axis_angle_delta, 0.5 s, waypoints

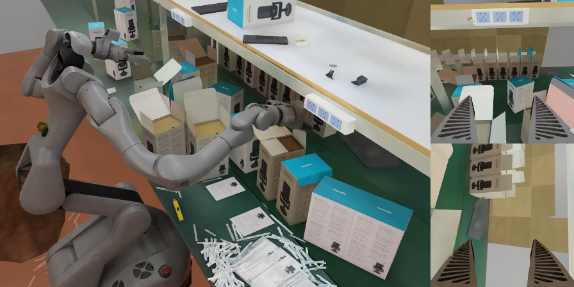R 776 -369 349, 94 17 -30, 29 5 96, 119. L 333 320 408, 93 -1 -37, -2 -100 -3, 119. Base. Camera -161 -1316 1078, 38 73 -56, 89 -46 0

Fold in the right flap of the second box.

right position: -5.8 0.7 -0.8; rotation: -0.20 0.98 0.04 2.0; gripper: 12.0
left position: 0.0 0.0 0.0
base: 0.0 0.0 0.0
